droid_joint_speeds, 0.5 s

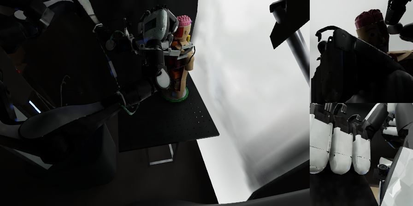R joints -5 -69 79 -42 66 -53, 526 -12 359, 12 84 -53, 6 -54 -84, 12, tips 52 97 72, 53 60 76, 28 80 14, 41 79 -2, 54 79 -14. L joints 23 -65 52 142 51 68, 519 128 363, 72 63 30, 66 -75 0, 76, tips 35 -126 76, 36 -24 81, 23 -73 15, 37 -72 0, 52 -72 -12. Camera 352 -564 630, 14 64 -76, 97 -23 -2

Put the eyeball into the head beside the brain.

[0.01, -0.04, 0.07, -0.01, 0.02, 0.03, 1.00, 0.000, 0.000, 0.000, 0.000, 0.000, 0.000, 0.000, 0.000, 0.000, 0.000, 0.000, 0.000, 0.000, 0.000, 0.000, 0.00, 0.00, 0.00, 0.00, 0.00, 0.00, 0.18, 0.000, 0.000, 0.000, 0.000, 0.000, 0.000, 0.000, 0.000, 0.000, 0.000, 0.000, 0.000, 0.000, 0.000, 0.000]
